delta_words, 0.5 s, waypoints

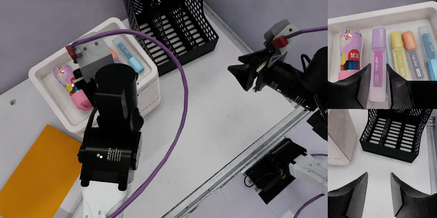R 179 475 252, -66 29 70, 73 0 69, 36. L -161 452 203, -53 34 77, 84 11 53, 24. Camera 753, -1 96 27, 100 1 0

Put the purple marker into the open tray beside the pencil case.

R up 1 tipaway 0 L left 18 down 12 away 2 tipnear 1 ccw 5 close 24
